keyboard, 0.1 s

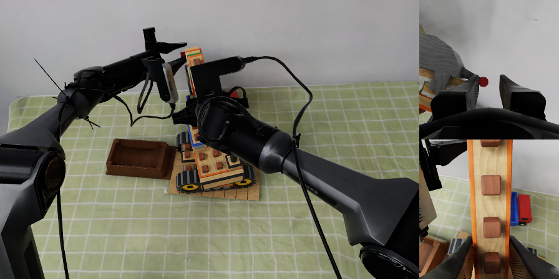R -34 504 408, -15 69 71, 97 -1 23, 31. L -90 493 561, 75 22 63, -13 -88 46, 26. Camera 711, -4 84 54, 100 5 0

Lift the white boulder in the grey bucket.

R> x4 L> x1
